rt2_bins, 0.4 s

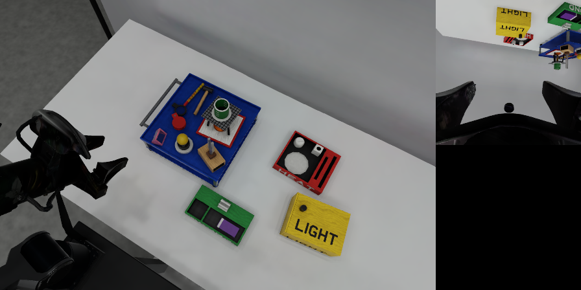R 98 -258 322, 88 22 -42, -27 96 -7, 99. L 226 269 358, 74 -14 -66, 17 98 -1, 59. Camera 167 1 835, 34 20 -92, 52 -86 0

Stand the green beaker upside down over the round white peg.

0 128 128 128 128 128 128 0 162 117 127 130 133 123 106
